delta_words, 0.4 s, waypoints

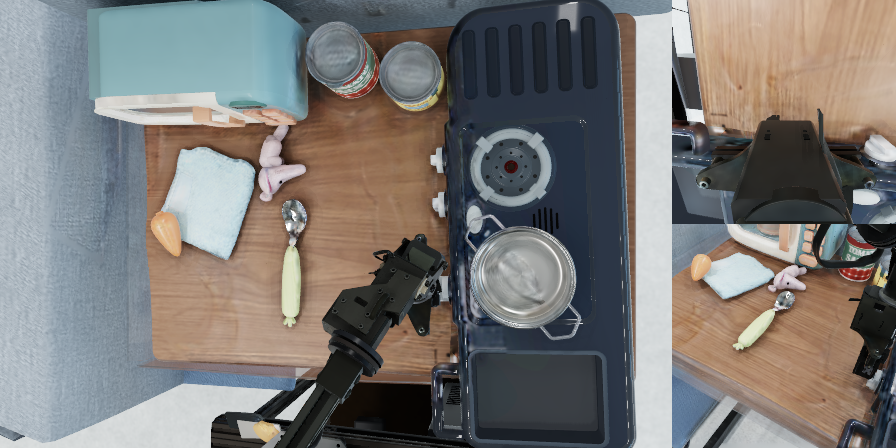R -85 714 -80, 1 99 -16, -5 16 99, 8. Camera 750, -26 97 -1, 97 26 0

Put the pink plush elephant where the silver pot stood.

R left 13 up 33 away 3 tipaway 0 close 1
